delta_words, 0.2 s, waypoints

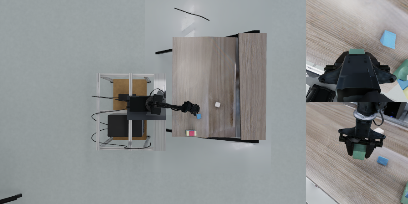R 173 1917 -43, -4 100 1, 47 3 -88, 30. Camera 1978, -3 100 0, 100 3 0

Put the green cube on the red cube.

R right 2 up 45 near 42 cw 8 tipright 1 close 17
